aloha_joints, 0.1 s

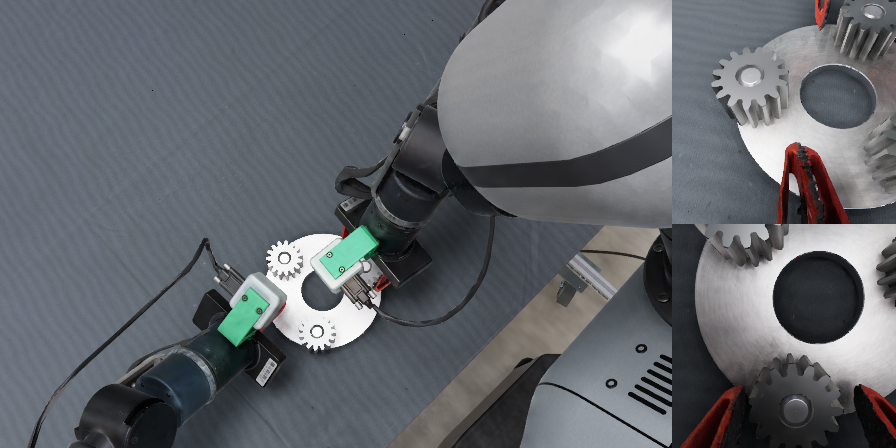R joints 5 163 -52 -44 -85 24, 243 25 31, 4 34 -94, 99 -11 0, 52. L joints 3 123 -58 18 24 32, 282 132 19, 7 -78 -63, -100 -7 -1, 0. Camera 122 193 805, 22 -22 -95, -70 -71 0
[0.044, 2.150, -1.005, 0.319, 0.423, 0.560, 0.00, 0.086, 2.845, -0.902, -0.770, -1.488, 0.413, 0.57]

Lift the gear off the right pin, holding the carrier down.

[0.051, 2.158, -1.018, 0.318, 0.442, 0.566, 0.00, 0.081, 2.851, -0.906, -0.772, -1.490, 0.415, 0.31]
